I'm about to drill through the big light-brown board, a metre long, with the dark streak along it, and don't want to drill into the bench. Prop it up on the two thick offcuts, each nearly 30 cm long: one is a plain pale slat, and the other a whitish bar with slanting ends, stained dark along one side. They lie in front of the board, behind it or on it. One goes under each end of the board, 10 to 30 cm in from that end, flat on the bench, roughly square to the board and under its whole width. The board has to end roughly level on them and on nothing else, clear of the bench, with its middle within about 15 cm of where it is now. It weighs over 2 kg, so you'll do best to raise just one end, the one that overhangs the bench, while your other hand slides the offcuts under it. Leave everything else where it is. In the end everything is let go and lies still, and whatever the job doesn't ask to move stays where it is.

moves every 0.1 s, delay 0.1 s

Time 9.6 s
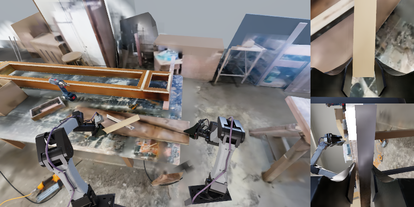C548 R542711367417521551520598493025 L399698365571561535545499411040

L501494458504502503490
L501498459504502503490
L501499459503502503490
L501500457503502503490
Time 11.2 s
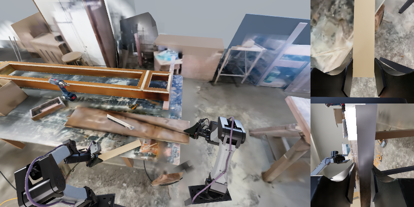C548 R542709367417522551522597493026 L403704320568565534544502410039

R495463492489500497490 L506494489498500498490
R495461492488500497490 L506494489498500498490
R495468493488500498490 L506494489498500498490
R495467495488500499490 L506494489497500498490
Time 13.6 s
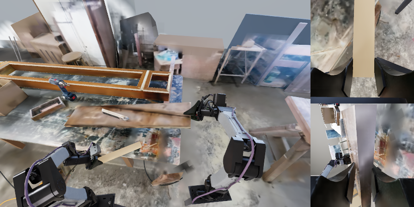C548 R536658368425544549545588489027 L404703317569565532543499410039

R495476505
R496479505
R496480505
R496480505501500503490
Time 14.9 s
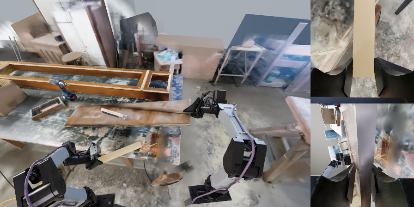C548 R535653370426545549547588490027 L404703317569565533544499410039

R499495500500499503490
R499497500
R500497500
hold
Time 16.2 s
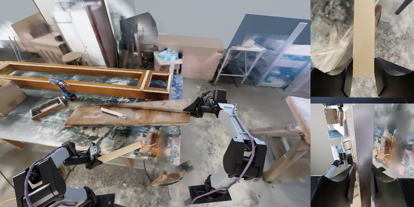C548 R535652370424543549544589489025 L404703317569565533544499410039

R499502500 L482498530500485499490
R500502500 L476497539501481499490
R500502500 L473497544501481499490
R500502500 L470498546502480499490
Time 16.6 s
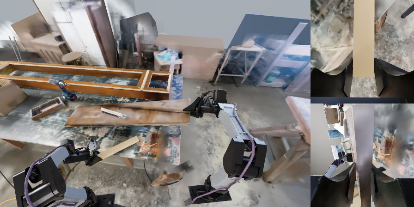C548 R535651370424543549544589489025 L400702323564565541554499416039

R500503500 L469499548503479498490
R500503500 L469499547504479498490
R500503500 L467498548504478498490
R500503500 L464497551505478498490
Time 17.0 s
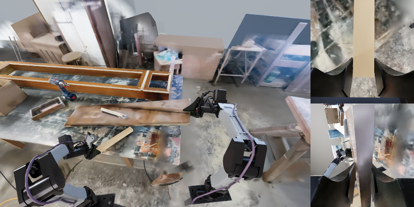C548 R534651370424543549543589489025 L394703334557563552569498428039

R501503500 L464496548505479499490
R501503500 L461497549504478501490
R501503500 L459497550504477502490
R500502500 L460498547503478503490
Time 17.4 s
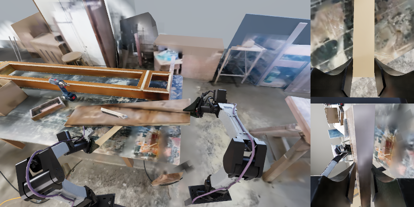C548 R534651369424543549543589490025 L388703343551560561579495439039

R500502500 L459499549503477505490
R501502500 L458499550503476505490
R501502501 L460499547503478506490
R501502500 L462497549504478506490
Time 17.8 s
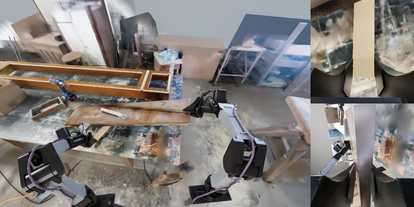C548 R534651369424543549543589490025 L379704353537561570591492458039

R500502500 L464496548504480507490
L464496547505481507490
L468496538505484507490
L471499533505486507490
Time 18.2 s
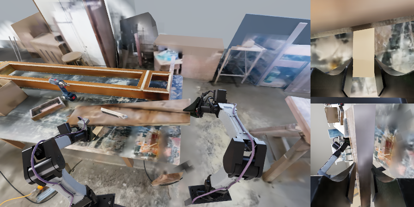C548 R534651369424542549543589490025 L373705363527562574596492472039

L474500531505489508490
L475501532506490508490
L476500528505491508490
L479502522505493508490
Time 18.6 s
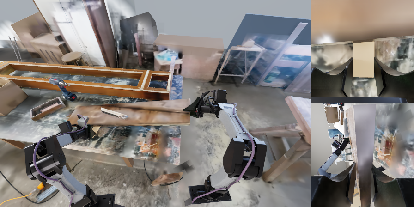C548 R534651369424542549544589490025 L371706367523561575597492477039

L481503518505494508490
L482505516505495508490
L484505515505496507490
L485507513504496507490
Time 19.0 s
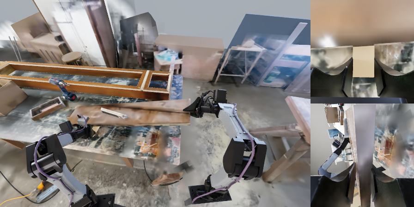C548 R534651369424542549544589490025 L370707369522561576597493478039

L486508511503496506490
L486508509502496506490
L487507508502496506490
L487507508502496506490
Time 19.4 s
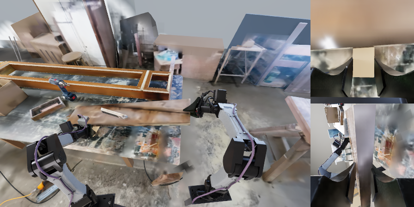C548 R534651369424542549544589490025 L369707369522560577597494478039

L487507508502495506490
L487507508502495506490
L487507508502496506490
L488506507501496505525
L490504505501496504525
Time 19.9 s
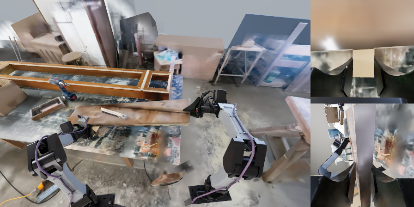C548 R534651369424542549544589490025 L368708370520560578598495478039

L492502503500497503522
L496500502
hold
hold
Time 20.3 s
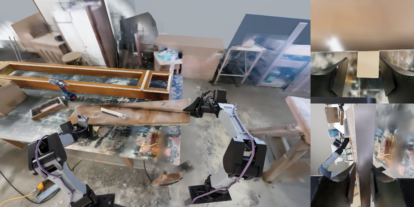C548 R534651369424542549544589490025 L366709371515560579598499481062

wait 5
L503496493498501499500
L505493485496501498500
R501502501502500500490 L503481476495498497500
R501503502503500500490 L502468469495494497500
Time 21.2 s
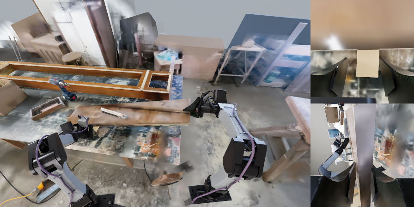C548 R534651370424542549544589490025 L366710370516561577598498482062

R501504503504500501490 L502463468496493497500
R503509503505500502490 L505459474497485498500
R505515504506500503490 L509462479496479498500
R504510504506499502490 L510476483496481497500
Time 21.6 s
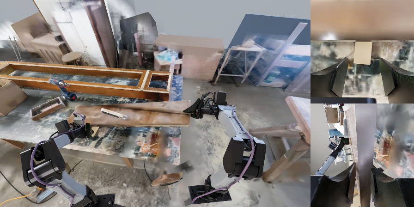C548 R535655369423541549543590491025 L367698365511562578599497489062

R504511505506499502490 L516475487497480498500
R506515506507499503490 L518475487497477498500
R505517505507499503490 L517476486497479499500
R505520506507499503490 L520471489499477499500
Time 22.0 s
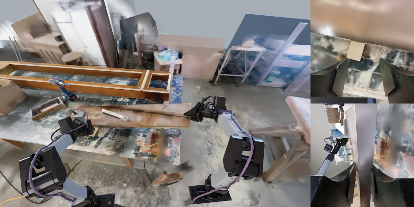C548 R537662369422539550540591492025 L374690365499563578600495506062

R505519506507499503490 L520473489499474499500
R505516506507499503490 L516478489499475500500
R505518506507499503490 L520476492501475500500
R505520505507499503490 L519473495502472500500
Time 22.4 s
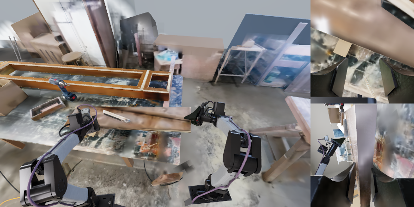C548 R538671368421536550537593492025 L384684365487564576597494522062

R504517505507499503490 L515472497503474501500
R504517504506499503490 L519469500505474501500
R503517504505499502490 L519473499505472501500
R503515503504499502490 L517478497504473501500
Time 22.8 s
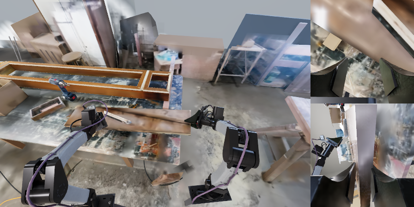C548 R540679368420533550533594492025 L395679367473563573591493540062

R502513502503500502490 L521485497503472501500
R502511501502500502490 L520494496500471501500
R501507500 L514498494499474502500
R501504501501500501490 L516498492499474503500
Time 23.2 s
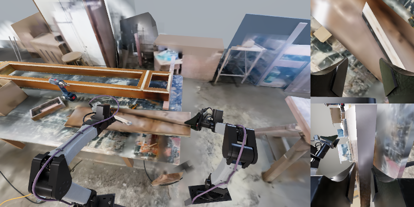C548 R540684368419531550531595492025 L408674370460561568582490557062

R500502500 L517498490499473504500
L510497491499477505500
L514499490500478505500
L513500489500476505500
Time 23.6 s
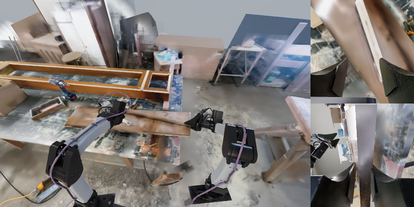C548 R540684368419531550531595492025 L420674372450562560570489570062

L508498491500479506500
L509500490500481506500
L505501487499483507500
L505499491499484507500
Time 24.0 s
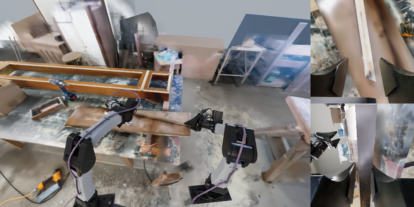C548 R540685368419530550531595492025 L429675374442562553557485581062

R500498501 L501500489498487507500
R500498501 L497499490498491507500
R500498501 L492497491498494508500
R500498501 L492495494498497508500
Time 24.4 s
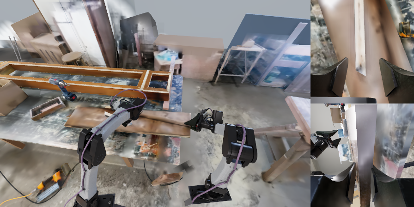C548 R540685368419530550531595492025 L435676375438562547548483586062

R500498501 L493495496498498508500
R500498501 L494496496498499508500
R501498501 L494497497498500508500
R500498501 L494498497498500508500
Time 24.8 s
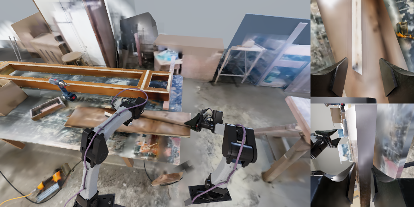C548 R540685368419530550531595493025 L437676377437562547547481586062

R500498501 L494497497498500508500
R500498501 L492497496498500508500
L490496494497499508500
L489496493497499508500
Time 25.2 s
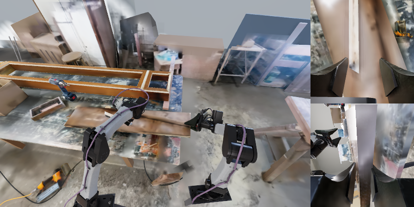C548 R540685368419530550531595493025 L438677378438562548547481586062

L488496493497499508500
L488497492497499509500
L489498493497499508500
L492499495498500506500
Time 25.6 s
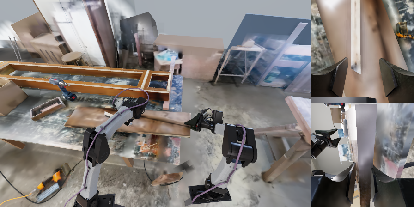C548 R540685368419530550531595493025 L437676377436560547547484586062

L496499498499500503500
L498499499
hold
hold
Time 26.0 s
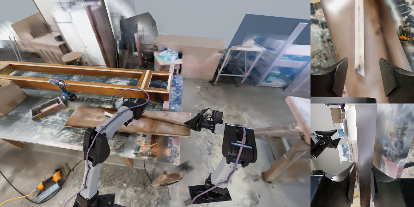C548 R540685368419530550531595493025 L435676376433558546548487587062

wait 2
L501510498498500501500
L501519497495499502500
L501531496493499504500
L502539495491499505500
L502529496493499504500
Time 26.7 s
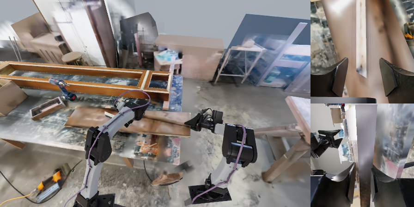C548 R540685368419530550531595493025 L435681376431559543548492587062

L501520497495499502500
L501512498497499501500
L501506500
L501504500
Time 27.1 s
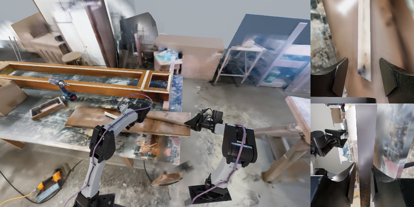C548 R540685368419530550531595493025 L436688375429559539548499588062

L501502500
hold
hold
hold
L500502500500500500460
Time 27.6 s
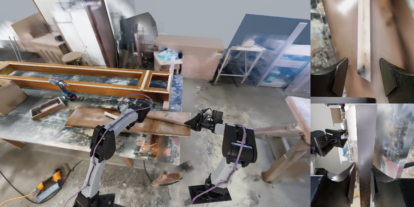C548 R540685368419530550531595493025 L436688375429559539548499588062

L500502500499500500460
L500502500499500500460
L500502500499500500477
L500501499500500500479
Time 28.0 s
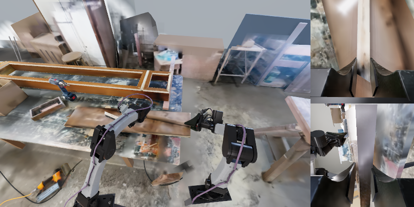C548 R540685368419530550531595493025 L436688375429559539547499588023

L500501499500500500479
L500501499500500500479
L499498497499500500490
L498495495498500501490
L497487493
L497480492
L500477496500500499490
L502476499503500498490
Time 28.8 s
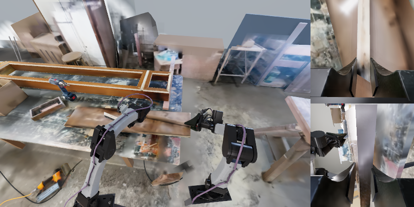C548 R540685368419530550531595493025 L435688373428559537547502588023

L501482499503500498490
L501486499
L500486499
L500486499
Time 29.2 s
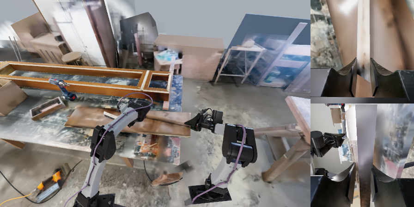C548 R540685368419530550531595493025 L436685373429559537547501588023

L500486500
L500486500
L501486500
L501487500
L501488500503500498490
L501489500
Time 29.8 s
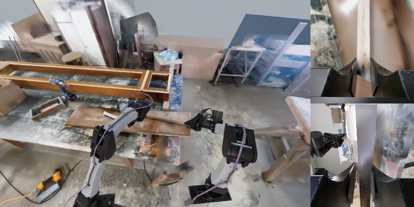C548 R540685368419530550531595493025 L436684373429559537547501588023

L500491500
L500495500
hold
hold
